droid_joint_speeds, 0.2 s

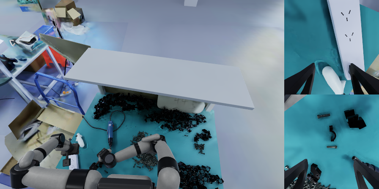R joints -53 -6 -95 -112 -39 65 -85, 206 186 116, 2 1 -100, 65 76 2, 69. L joints -75 82 -98 -90 -76 -49 -7, 246 435 111, -1 0 -100, -17 98 0, 54. Camera -65 -52 1155, 65 2 -76, 4 -100 1

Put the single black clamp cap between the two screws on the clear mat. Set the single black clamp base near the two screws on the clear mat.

[0.00, 0.00, 0.00, 0.01, 0.01, 0.00, 0.01, 0.23, 0.00, 0.00, 0.00, 0.00, 0.00, 0.00, 0.00, 0.39]
